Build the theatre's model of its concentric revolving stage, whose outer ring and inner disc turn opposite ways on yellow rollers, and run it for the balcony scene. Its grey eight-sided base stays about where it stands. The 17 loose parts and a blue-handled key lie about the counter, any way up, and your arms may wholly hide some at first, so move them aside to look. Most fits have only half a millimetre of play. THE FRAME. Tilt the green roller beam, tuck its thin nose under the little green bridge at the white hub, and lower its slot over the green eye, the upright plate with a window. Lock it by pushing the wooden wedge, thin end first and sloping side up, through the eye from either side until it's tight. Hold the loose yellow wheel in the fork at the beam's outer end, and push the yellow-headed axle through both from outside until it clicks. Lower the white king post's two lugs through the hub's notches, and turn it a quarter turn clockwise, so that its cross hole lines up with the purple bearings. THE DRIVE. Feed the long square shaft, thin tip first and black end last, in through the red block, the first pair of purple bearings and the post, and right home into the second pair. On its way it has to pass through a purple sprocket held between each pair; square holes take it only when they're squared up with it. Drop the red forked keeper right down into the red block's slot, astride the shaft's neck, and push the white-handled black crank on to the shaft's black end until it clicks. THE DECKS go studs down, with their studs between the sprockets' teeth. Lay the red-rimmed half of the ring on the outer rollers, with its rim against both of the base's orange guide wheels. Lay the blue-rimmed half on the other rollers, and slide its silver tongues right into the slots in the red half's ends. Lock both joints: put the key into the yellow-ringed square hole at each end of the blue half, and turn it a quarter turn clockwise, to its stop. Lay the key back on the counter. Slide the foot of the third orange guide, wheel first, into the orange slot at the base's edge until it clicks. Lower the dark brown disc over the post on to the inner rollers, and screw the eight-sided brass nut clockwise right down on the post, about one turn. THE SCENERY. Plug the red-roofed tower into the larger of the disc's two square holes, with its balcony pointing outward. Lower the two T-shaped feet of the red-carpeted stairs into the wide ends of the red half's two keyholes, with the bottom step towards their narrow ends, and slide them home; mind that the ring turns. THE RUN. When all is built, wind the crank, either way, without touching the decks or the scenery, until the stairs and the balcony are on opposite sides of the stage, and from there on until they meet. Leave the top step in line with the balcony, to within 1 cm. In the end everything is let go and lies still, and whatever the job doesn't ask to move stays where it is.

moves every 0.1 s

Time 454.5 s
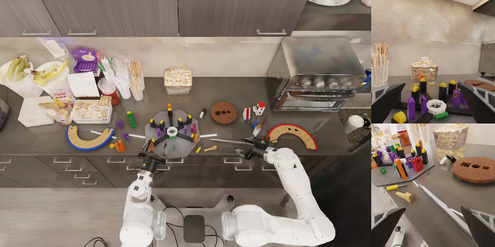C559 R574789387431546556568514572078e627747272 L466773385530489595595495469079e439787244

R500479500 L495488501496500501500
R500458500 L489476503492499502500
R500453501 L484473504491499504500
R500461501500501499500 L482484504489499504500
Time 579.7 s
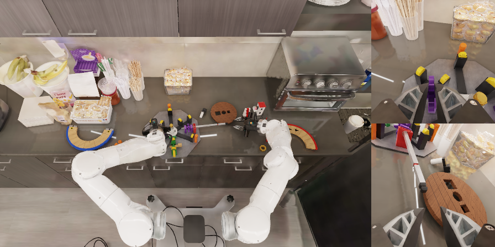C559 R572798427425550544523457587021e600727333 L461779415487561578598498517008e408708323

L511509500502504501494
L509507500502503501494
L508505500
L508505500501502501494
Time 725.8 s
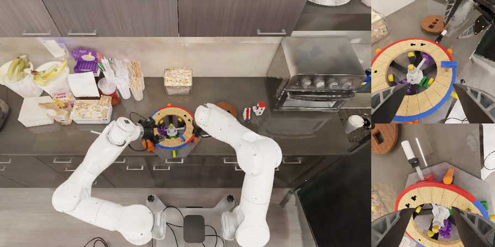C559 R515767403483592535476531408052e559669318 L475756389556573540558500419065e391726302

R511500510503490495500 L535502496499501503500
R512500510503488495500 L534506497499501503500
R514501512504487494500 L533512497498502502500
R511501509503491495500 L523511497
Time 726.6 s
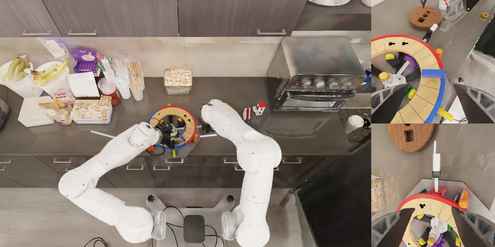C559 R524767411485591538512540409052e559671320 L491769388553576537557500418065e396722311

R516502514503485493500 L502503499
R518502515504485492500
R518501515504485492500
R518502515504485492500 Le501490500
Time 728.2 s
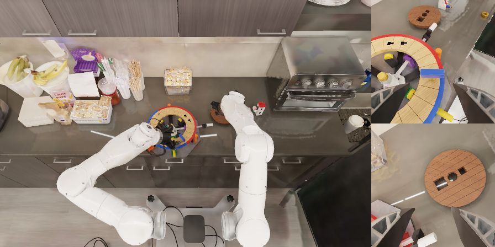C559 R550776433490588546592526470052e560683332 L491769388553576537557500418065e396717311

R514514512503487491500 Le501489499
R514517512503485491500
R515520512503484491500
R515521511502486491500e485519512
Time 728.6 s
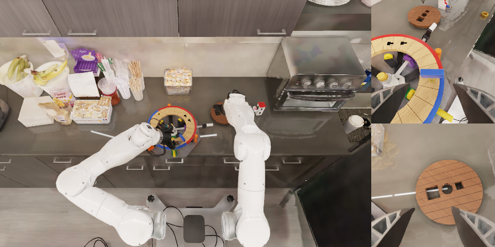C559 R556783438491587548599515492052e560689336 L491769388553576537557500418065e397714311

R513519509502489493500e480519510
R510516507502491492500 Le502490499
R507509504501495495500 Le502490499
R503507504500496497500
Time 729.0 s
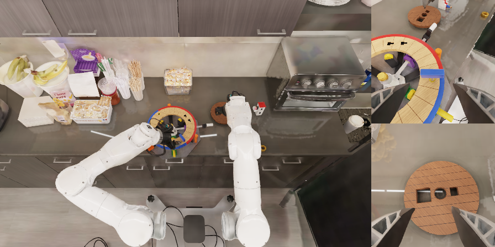C559 R559788441492587549600507503052e555695339 L491769388553576537557500418065e397712311

R504508505501495497500e486512505
R505509503501495497500e485512504
R505507503501496496500
R504506503501496497500
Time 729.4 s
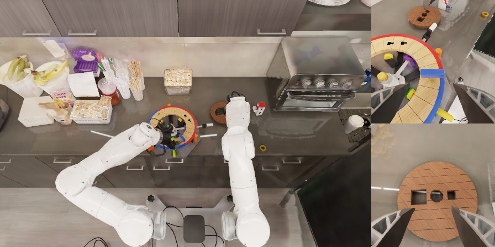C559 R561791442492587549599503510052e551699340 L491769388553576537557500418065e397712311

R502506502500496498500 Le502491499
R503506503500497498500e487512503 Le502490499
R503505503501497497500e485513503
R502503501500498497500
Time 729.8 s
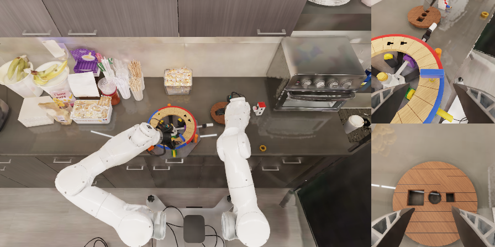C559 R562793443493587550599501514052e548702341 L491769388553576537557500418065e397710311

hold
hold
hold
hold
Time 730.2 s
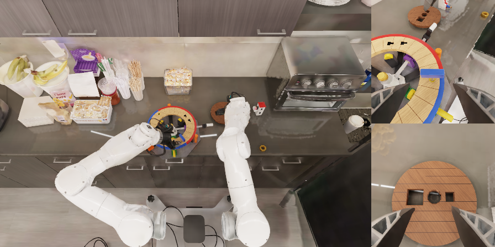C559 R562793443493587549599500514052e547703341 L491769388553576537557500418065e397710311

hold
hold
L506508504500501499500
L511515507
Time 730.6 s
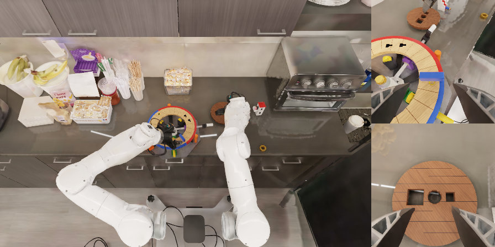C559 R562793443493587549599500514052e547703341 L493771389554576537556500417065e398710312

L509517506500500499500
L507512505
L505511504
L505509504
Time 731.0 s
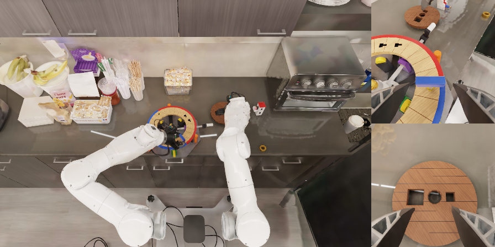C559 R562793443493587549599500514052e547703341 L497776390555575537556500417065e401710316

L504508504
L502506503
L502505503
L503506503
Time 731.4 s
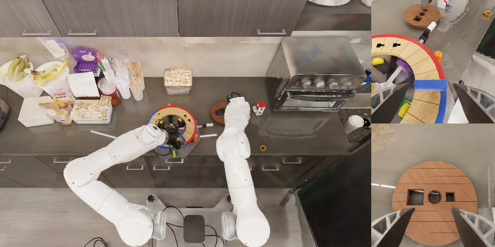C559 R562793443493587549599500514052e547703341 L498778392555575537556500417065e402711318

L503507503
L502505502
L500503501
hold
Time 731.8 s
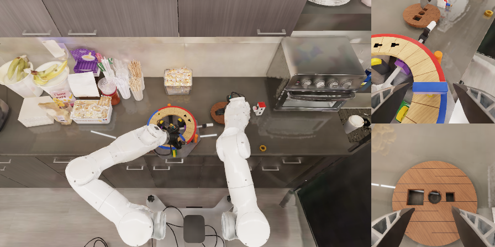C559 R562793443493587549599500514052e547703341 L499779392555575537556500417065e403711319

hold
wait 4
L500500501501500500460
L500500501501500500460
L500500499500500500460
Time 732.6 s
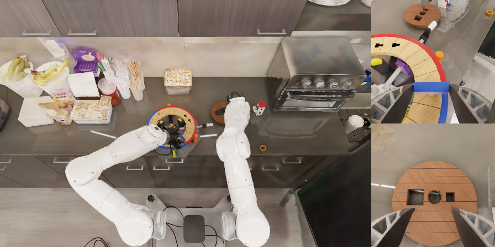C559 R562793443493587549599500514052e547703341 L499779393555575538556500417046e403711319

L500500499500500500460
L500500499500500500460
L500500500500500500460
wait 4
L500498500
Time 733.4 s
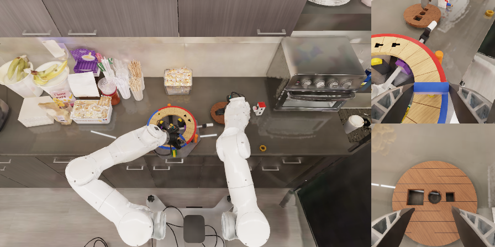C559 R562793443493587549599500514052e547703341 L499780392555575538556500417046e403711319

L500496500
L500489500
L500483500
L498477505499496500490
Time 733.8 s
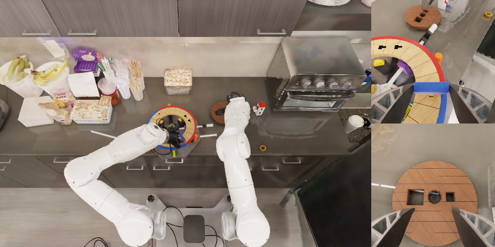C559 R562793443493587549599500514052e547703341 L498776392554576537558499418046e403710318

L495476509498492501490
L492479515497488502490
L489485517496485503490
L488489519497484503490
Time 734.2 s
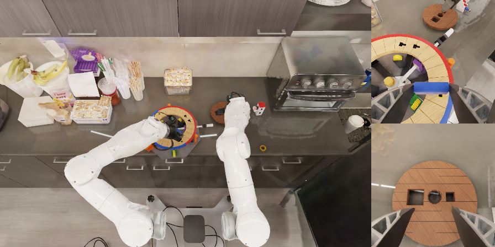C559 R562793443493587549599500514052e547703341 L494769398543580542572497431046e405706320

L488490518497484502490
L488492517497484502490
L487493518497484503490
L487495519497483502490
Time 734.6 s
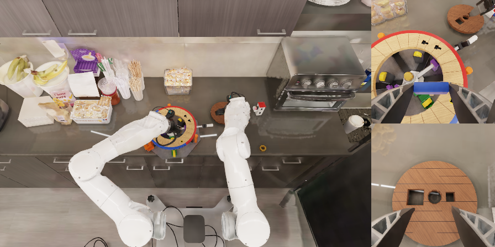C559 R562793443493587549599500514052e547703341 L489767405530584546587496451046e409702323

L486495520498482502490
L485496520499483502490
L485496521500483502490
L484497521500482502490
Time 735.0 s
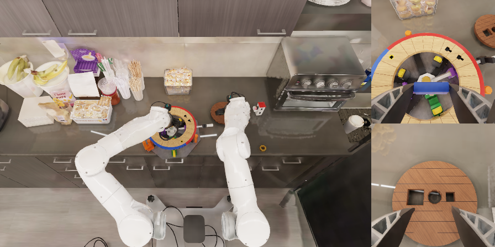C559 R562793443493587549599500514052e547703341 L482766413515585550597498476046e415698326

L484498520500483502490
L484498521501483502490
L484499521501482502490
L485502519501482501490
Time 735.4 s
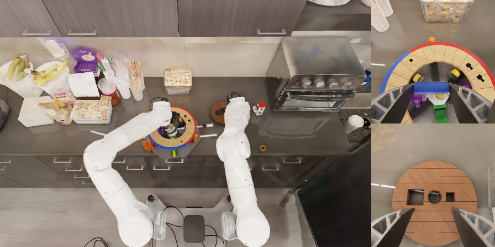C559 R562793443493587549599500514052e547703341 L476766421499585552600500502046e422697331

L485502519502483501490
L485504519502483502490e512514514
L486504518503482502490e511518515
L488505517504483500490
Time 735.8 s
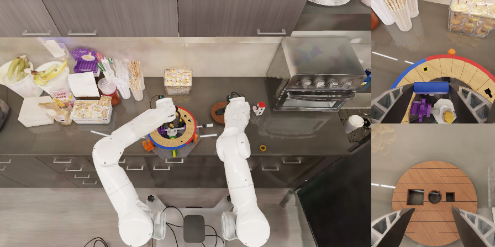C559 R562793443493587549599500514052e547703341 L469768428483583553596502528046e427702336

L489505517504484501490
L488507516504485501490
L490509513504487501490e512515510
L490507511503489501490e510516509
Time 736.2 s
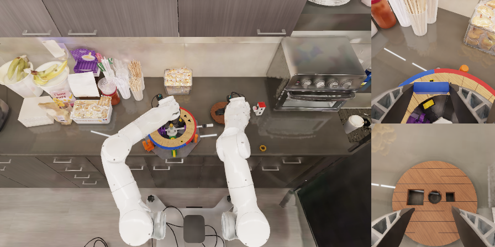C559 R562793443493587549599500514052e547703341 L465771434471580553588501547046e433706340

L498503506502494500490
L498501505502495500490
L497503505502495500490
L496504505502495500490
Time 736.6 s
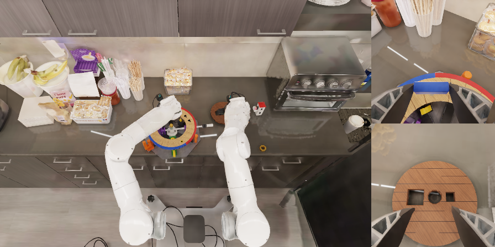C559 R562793443493587549599500514052e547703341 L463773436467578552584500554046e436708342

L496504505502495501490
L496504505502495501490
L496504505502495501490
L496503504501496501490
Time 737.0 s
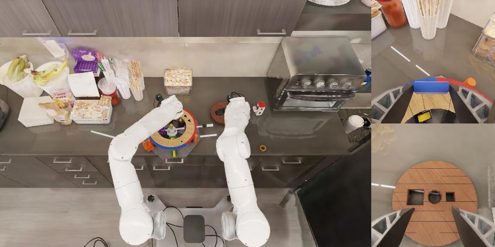C559 R562793443493587549599500514052e547703341 L462775438462577552580499559046e438710343

L498502502
hold
hold
hold
L500502501502500501490
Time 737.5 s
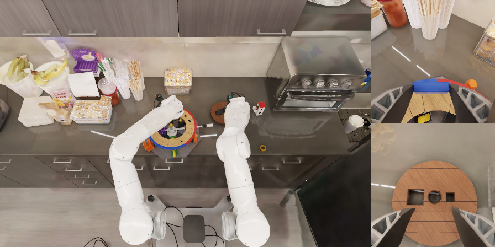C559 R562793443493587549599500514052e547703341 L461775439461576552580499560046e439710343

L500505502503501502490
L501506501502502502490
L500504500
L500504500501500500490
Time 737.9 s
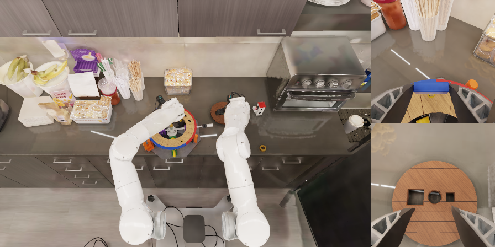C559 R562793443493587549599500514052e547703341 L462777439460574555581499559046e439711343

L500504501
L499503500
L499502501
L500502500
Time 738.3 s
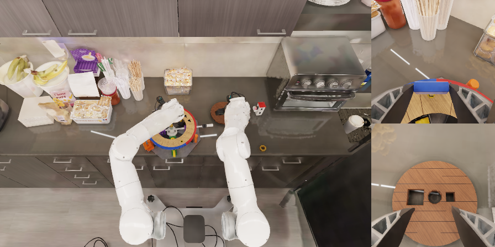C559 R562793443493587549599500514052e547703341 L462778439460574555581499559046e439712343

L500504500
L500505500
L500504500
hold
